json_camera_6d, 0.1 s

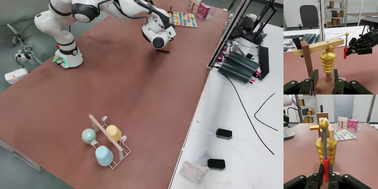R 188 -476 1184, 27 -52 81, 95 29 -13, 14. L 91 -682 1236, 69 72 -5, -64 59 -49, 36. Camera 859, 7 -59 -80
{"right": {"position": [0.188, -0.476, 1.184], "rotation": [0.172, -0.801, -0.573, 0.948, 0.294, -0.126], "gripper": 0.014}, "left": {"position": [0.091, -0.682, 1.236], "rotation": [0.326, -0.372, -0.869, -0.642, 0.588, -0.493], "gripper": 0.036}}

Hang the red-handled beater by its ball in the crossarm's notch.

{"right": {"position": [0.193, -0.475, 1.184], "rotation": [0.168, -0.790, -0.589, 0.945, 0.299, -0.132], "gripper": 0.000}, "left": {"position": [0.091, -0.682, 1.236], "rotation": [0.326, -0.372, -0.869, -0.642, 0.588, -0.492], "gripper": 0.035}}
